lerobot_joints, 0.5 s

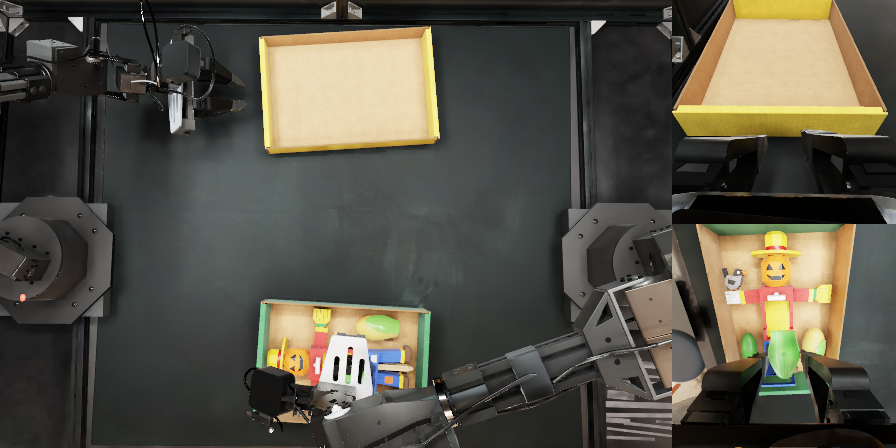R joints 21 28 -20 -2 84 26, -161 -18 137, 2 -3 -100, 100 -8 2, 32. L joints 65 15 45 81 -48 -33, 273 166 46, 6 -86 -51, -100 -8 1, 24. Camera 1 3 847, 7 0 -100, 1 -100 0
{"right_j1.pos": 20.7, "right_j2.pos": 28.3, "right_j3.pos": -19.6, "right_j4.pos": -2.2, "right_j5.pos": 84.0, "right_j6.pos": 26.4, "right_grip.pos": 47, "left_j1.pos": 64.7, "left_j2.pos": 15.3, "left_j3.pos": 45.5, "left_j4.pos": 81.2, "left_j5.pos": -48.3, "left_j6.pos": -32.6, "left_grip.pos": 36}

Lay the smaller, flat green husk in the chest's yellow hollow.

{"right_j1.pos": 21.0, "right_j2.pos": 30.3, "right_j3.pos": -14.7, "right_j4.pos": -2.0, "right_j5.pos": 75.6, "right_j6.pos": 25.8, "right_grip.pos": 29, "left_j1.pos": 64.7, "left_j2.pos": 15.3, "left_j3.pos": 45.5, "left_j4.pos": 81.2, "left_j5.pos": -48.3, "left_j6.pos": -32.6, "left_grip.pos": 35}
